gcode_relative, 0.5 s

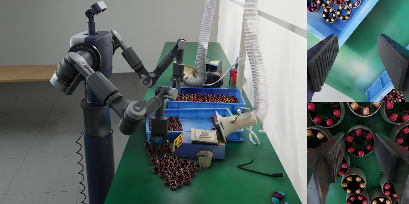R 390 -223 24, 0 0 -100, 98 -19 0, 33. L 452 416 159, -8 2 -100, 63 -78 -6, 45. Camera 522 -1776 869, -10 93 -34, 99 10 0

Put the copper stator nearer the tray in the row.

T1 G91 G1 X3.3 Y-3.5 Z3.3 A0.1 B-0.2 C-12.1 S25.8
T2 G91 G1 X0.0 Y0.0 Z0.0 A0.0 B0.0 C0.0 S47.5
